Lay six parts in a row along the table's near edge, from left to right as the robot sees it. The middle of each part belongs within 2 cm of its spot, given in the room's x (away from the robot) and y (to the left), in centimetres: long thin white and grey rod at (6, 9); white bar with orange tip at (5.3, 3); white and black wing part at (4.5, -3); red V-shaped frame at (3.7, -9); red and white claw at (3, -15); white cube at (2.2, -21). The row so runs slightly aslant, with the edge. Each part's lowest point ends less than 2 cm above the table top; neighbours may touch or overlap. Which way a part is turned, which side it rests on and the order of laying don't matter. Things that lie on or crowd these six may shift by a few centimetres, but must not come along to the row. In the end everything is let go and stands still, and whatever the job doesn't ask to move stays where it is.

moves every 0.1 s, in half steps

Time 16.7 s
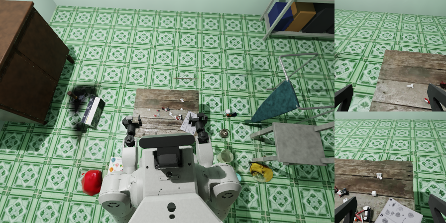C570 R549787350490537592600504509089e556774192 L430784346495535593600500505089e446775187

R492514499492500499460
R488528501484502499460
R476546502474500498460
R472556506468500498460
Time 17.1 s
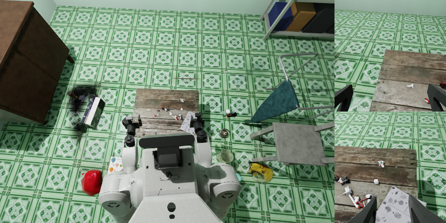C570 R545795349490551586599504509032e555775194 L430784346495535593600500505089e446775187

R468558506464498497475e501520548
R467558508464496497490e506520553
R465558508466492496500
R471562508468490492500
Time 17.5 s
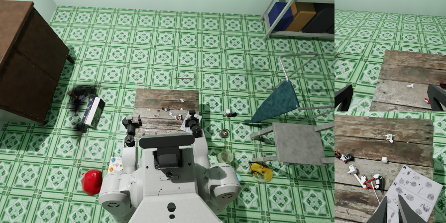C570 R537807348487571569599506512013e556778203 L430784346495535593600500505089e446775187

R485538507482492495500
R481540507486488495500e583506542
R476552502482484493500
R482556501483482491500e677492581
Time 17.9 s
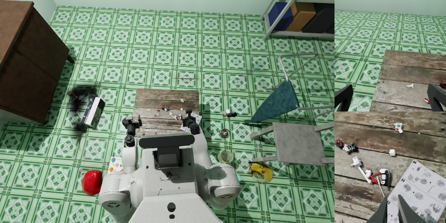C570 R532813349484576562598506518013e565780210 L430784346495535593600500505089e446775187

R480574499481476487500e664486588
R476582502483470485500e646484594
R478580504485470487500e620484591
R488578505489472487500e599482581
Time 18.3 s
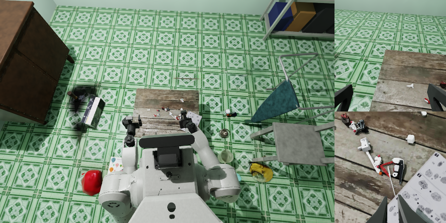C570 R525825347478583552594505533013e583778221 L430784346495535593600500505089e446775187

R501564512495480490500e575482567
R509542517501488492500
R507526517502492496500
R495520510502492498500
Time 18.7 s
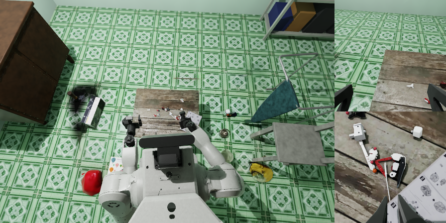C570 R526834349477584549591501541013e594775230 L430784346495535593600500505089e446775187

R492516501500494500500e526490526
R502512506e528488528
R509510513
R517510519502500496500
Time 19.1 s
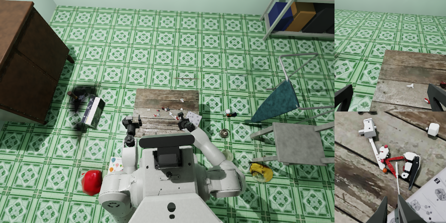C570 R523837348475584547590503544013e597774234 L430784346495535593600500505089e446775187

R505514510
R503512510e518492523
R502510504e524488524
R508502507
